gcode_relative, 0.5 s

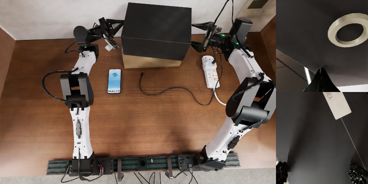R 552 -235 244, 53 83 -17, -44 9 -90, 70. L 611 85 268, 26 -95 18, 42 -6 -90, 0. Camera 67 24 793, 36 0 -93, -4 -100 -1

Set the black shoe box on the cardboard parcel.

T1 G91 G1 X1.8 Y-12.7 Z-1.4 A-0.3 B0.6 C-1.7 S69.6
T2 G91 G1 X6.2 Y15.1 Z3.7 A-0.7 B0.1 C1.8 S0.0
